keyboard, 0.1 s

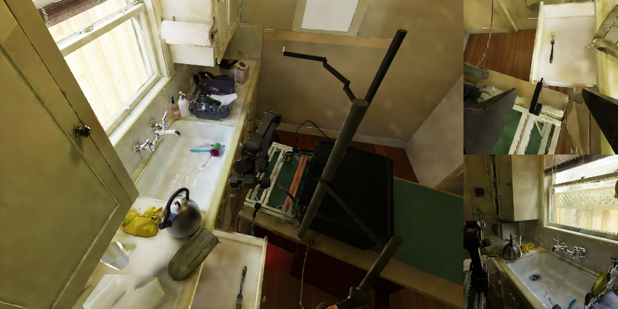R 85 889 554, 5 83 -55, -98 13 12, 86. Camera 1250, 0 73 68, 100 0 0

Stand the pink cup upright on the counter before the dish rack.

> a8 r14 w18 k1 e3 j1 x1
